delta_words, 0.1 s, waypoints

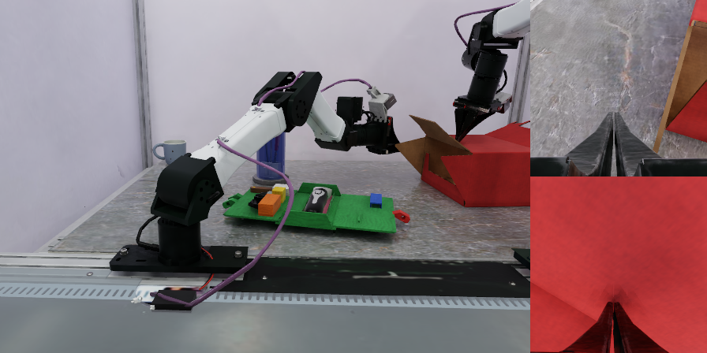R 469 161 950, -9 98 18, 61 20 -77, 0. L 370 211 1083, 92 3 40, 40 0 -92, 0. Camera 300, 0 26 96, 100 0 0

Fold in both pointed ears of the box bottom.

R right 23 down 11 away 3 cw 1 tipright 5 L right 5 up 6 near 12 tipaway 0
